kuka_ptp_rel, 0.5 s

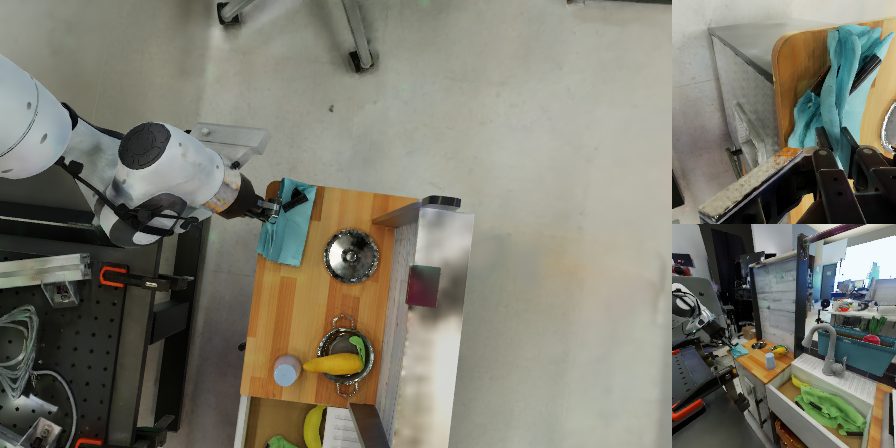R joints 70 62 -28 -122 8 188 142, 481 281 55, 41 -14 -90, 91 -1 41, 9. Camera 600 229 1175, 0 5 -100, 99 16 1

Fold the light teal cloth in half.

PTP_REL {A1 0.12, A2 0.06, A3 -0.06, A4 -0.13, A5 0.09, A6 0.18, A7 0.11}
GRIP(26.0)
